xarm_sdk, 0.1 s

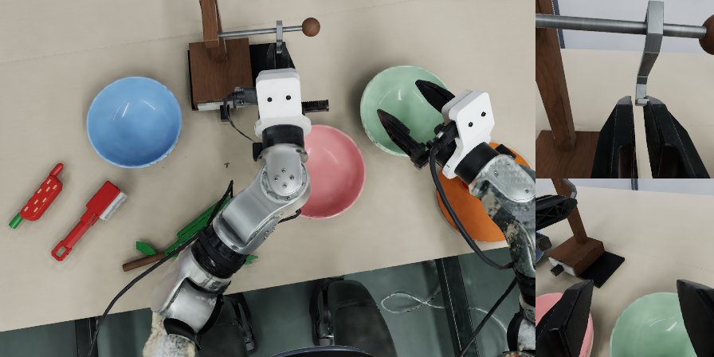R 346 -166 145, 80 52 -29, 51 -85 -12, 59. L 426 -22 160, 99 -8 -10, -7 -99 9, 7. Camera 146 27 816, 19 -2 -98, -12 -99 0
right.set_servo_cartesian([346.1, -166.0, 145.5, -157.3, -72.0, 9.3])
right.set_gripper_position(614)
left.set_servo_cartesian([426.1, -21.8, 160.3, 139.3, -82.4, 36.7])
left.set_gripper_position(72)

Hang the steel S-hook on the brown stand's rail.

right.set_servo_cartesian([346.0, -165.8, 145.4, -157.3, -72.0, 9.3])
right.set_gripper_position(625)
left.set_servo_cartesian([427.1, -21.7, 158.4, 139.5, -82.4, 36.4])
left.set_gripper_position(312)
